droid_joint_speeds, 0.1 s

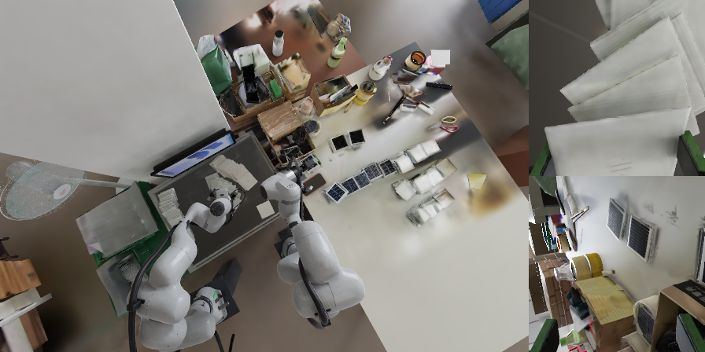R joints -7 -16 -9 -151 -84 120 -139, 394 -600 281, 6 -89 -45, -3 45 -89, 91. L joints -14 31 -27 -121 30 153 -90, 444 -100 35, 9 -7 -99, 48 -87 11, 89. Camera 319 -275 1364, 13 -7 -99, -49 -87 0

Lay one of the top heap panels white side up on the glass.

[0.00, 0.00, 0.00, 0.00, 0.00, 0.00, 0.00, 0.00, -0.02, -0.01, 0.02, 0.00, -0.02, 0.00, 0.01, 0.09]
